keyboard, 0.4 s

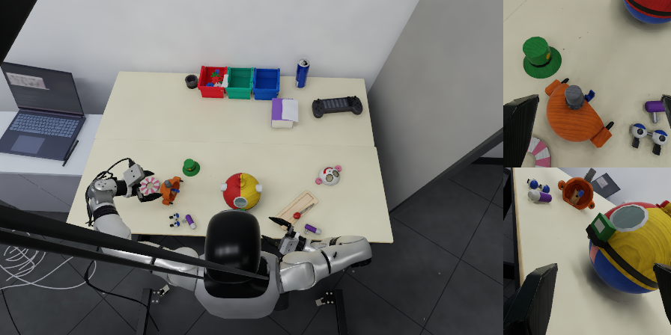R 36 973 282, -88 2 47, 37 -58 72, 64. L -340 891 410, 70 60 38, 47 1 -88, 83. Camera 1058, -2 88 47, 100 2 0

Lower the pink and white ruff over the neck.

L> a31 f20 w9 k2 q16 l1 x1
